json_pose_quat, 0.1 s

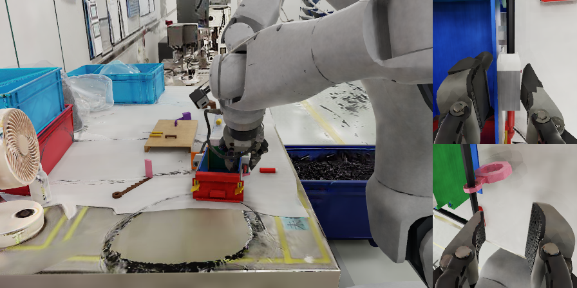R 378 -98 60, 6 50 -86, -12 -85 -51, 36. L 373 59 56, -7 -50 -87, -99 14 0, 22. Camera 447 791 400, -2 -93 -38, -100 2 0
{"right": {"position": [0.378, -0.098, 0.060], "rotation": [0.262, -0.963, 0.068, -0.014], "gripper": 0.036}, "left": {"position": [0.373, 0.059, 0.056], "rotation": [0.196, 0.632, -0.730, 0.171], "gripper": 0.022}}

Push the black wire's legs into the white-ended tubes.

{"right": {"position": [0.377, -0.096, 0.054], "rotation": [0.263, -0.962, 0.066, -0.014]}, "left": {"rotation": [0.195, 0.632, -0.730, 0.170], "gripper": 0.000}}
